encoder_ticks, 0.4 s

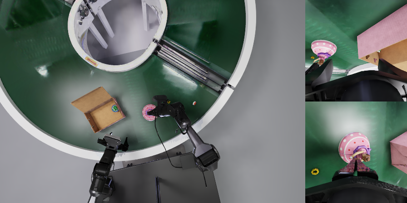R joints 18 111 -80 28 60 10, 362 -106 83, 4 42 -91, 11 90 42, 0. L joints -28 74 -51 -4 38 4, 280 128 156, 58 -29 -76, 50 87 4, 80. Camera 380 -85 1189, 4 -2 -100, -26 -97 1
2258,3307,1134,2369,2726,2160,0,1726,2893,1463,1999,2480,2097,80

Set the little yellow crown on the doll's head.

2205,3194,1322,2474,2539,1951,13,1726,2893,1463,1999,2480,2097,80
